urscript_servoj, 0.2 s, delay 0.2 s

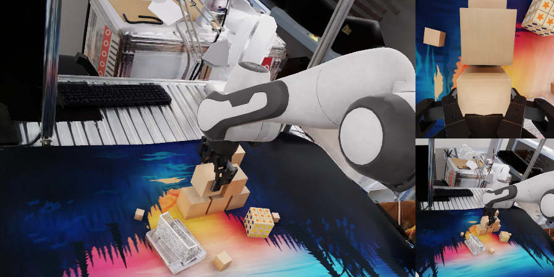R joints -1 34 -3 -103 3 135 33, 651 -38 115, -2 1 -100, -99 -13 1, 57. Camera -23 490 822, 67 -48 -57, -38 -88 29
servoj([-0.0159, 0.5848, -0.0487, -1.7948, 0.0453, 2.3617, 0.5683])
rq_move(85)

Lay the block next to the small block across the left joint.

servoj([-0.0093, 0.5709, -0.0573, -1.8230, 0.0422, 2.3867, 0.5813])
rq_move(205)
